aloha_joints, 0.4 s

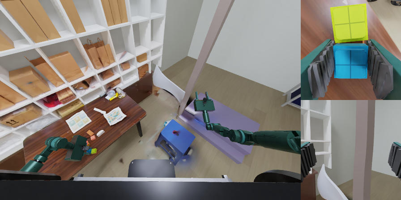R joints -71 75 114 -11 -9 -76 12, 677 -452 244, 94 0 33, 0 -100 1, 80. L joints 101 77 -94 -93 -27 78 73, 239 496 36, 4 -22 -98, -99 -12 -1, 32. Torso joints 11. Base. Camera 61 1 891, 64 1 -77, 1 -100 -1
[1.762, 1.345, -1.643, -1.625, -0.464, 1.362, 1.277, 0.40, -1.235, 1.312, 1.981, -0.201, -0.163, -1.320, 0.205, 1.00, 0.011, 0.000, 0.000, 0.000]

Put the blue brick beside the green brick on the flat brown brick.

[1.757, 1.345, -1.643, -1.625, -0.463, 1.371, 1.269, 0.60, -1.235, 1.312, 1.981, -0.201, -0.163, -1.320, 0.205, 1.00, 0.011, 0.000, 0.000, 0.001]
